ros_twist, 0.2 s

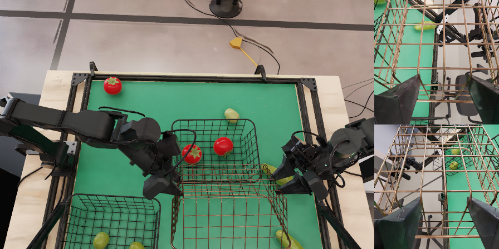R -128 -197 296, -42 81 -40, 71 2 -70, 53. L -135 52 298, -49 -68 -55, -72 -5 70, 52. Camera -290 41 1019, 41 -1 -91, 1 -100 2

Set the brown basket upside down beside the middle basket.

right_twist: {linear: {x: -0.122, y: -0.010, z: -0.025}, angular: {x: 0.01, y: -0.97, z: 0.05}}
right_gripper: {position: 0.034}
left_twist: {linear: {x: -0.122, y: -0.013, z: -0.023}, angular: {x: 0.05, y: -0.91, z: 0.02}}
left_gripper: {position: 0.034}
